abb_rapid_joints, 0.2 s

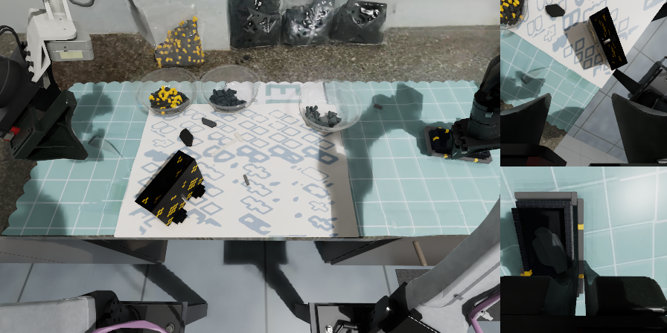R joints -31 126 96 -49 28 66, 360 -502 29, -10 -49 -87, -98 18 1, 6. L joints 18 89 98 -92 28 73, 271 262 252, 26 -42 -87, -84 -54 1, 86. Camera 54 -7 550, 46 1 -89, 1 -100 -1
T_ROB_R: MoveAbsJ [-30.9,126.3,95.7,-48.6,27.6,66.5], vmax, fine, tool0;
T_ROB_R: g_MoveTo 6.1;
T_ROB_L: MoveAbsJ [17.9,88.8,98.5,-92.0,28.5,73.3], vmax, fine, tool0;
T_ROB_L: g_MoveTo 85.7;

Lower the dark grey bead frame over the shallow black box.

T_ROB_R: MoveAbsJ [-30.9,127.6,96.1,-49.2,27.8,66.8], vmax, fine, tool0;
T_ROB_R: g_MoveTo 19.0;
T_ROB_L: g_MoveTo 87.0;
